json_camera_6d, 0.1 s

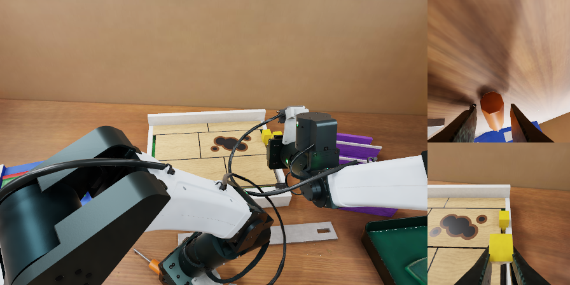R 152 -2 680, -14 -30 95, 99 -6 13, 19. L -84 254 556, -55 55 63, -54 34 -77, 33. Camera 590, 3 -72 -69
{"right": {"position": [0.152, -0.002, 0.680], "rotation": [-0.016, -0.954, -0.301, 0.990, -0.057, 0.128], "gripper": 0.019}, "left": {"position": [-0.084, 0.254, 0.556], "rotation": [0.637, 0.762, -0.114, -0.542, 0.337, -0.770], "gripper": 0.033}}

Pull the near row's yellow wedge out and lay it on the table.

{"right": {"position": [0.158, -0.006, 0.670], "rotation": [-0.006, -0.950, -0.312, 0.993, -0.041, 0.107], "gripper": 0.007}, "left": {"position": [-0.084, 0.254, 0.556], "rotation": [0.637, 0.762, -0.115, -0.541, 0.337, -0.770], "gripper": 0.032}}
